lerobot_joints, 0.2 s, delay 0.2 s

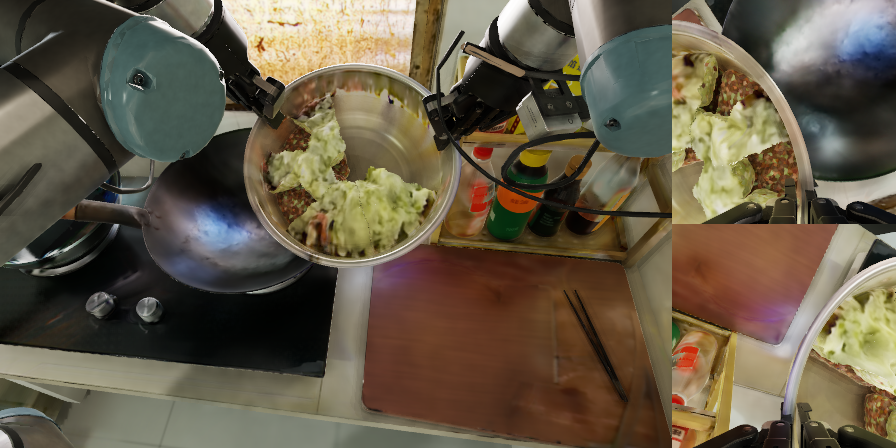R joints 93 -97 95 -103 -74 -18, 492 -71 388, 23 30 -93, -42 89 18, 7. L joints 62 -99 97 -109 -96 0, 502 160 403, 27 -26 -93, 50 86 -10, 9. Camera 86 -6 762, 56 12 -82, 14 -99 -6
{"right_j1.pos": 92.8, "right_j2.pos": -96.9, "right_j3.pos": 95.4, "right_j4.pos": -103.3, "right_j5.pos": -73.6, "right_j6.pos": -18.1, "right_grip.pos": 8, "left_j1.pos": 62.4, "left_j2.pos": -99.2, "left_j3.pos": 97.3, "left_j4.pos": -109.3, "left_j5.pos": -96.2, "left_j6.pos": 0.3, "left_grip.pos": 10}

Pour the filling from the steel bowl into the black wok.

{"right_j1.pos": 96.5, "right_j2.pos": -95.0, "right_j3.pos": 95.0, "right_j4.pos": -109.8, "right_j5.pos": -75.5, "right_j6.pos": -12.4, "right_grip.pos": 0, "left_j1.pos": 66.5, "left_j2.pos": -97.8, "left_j3.pos": 96.5, "left_j4.pos": -112.2, "left_j5.pos": -97.0, "left_j6.pos": 6.8, "left_grip.pos": 0}
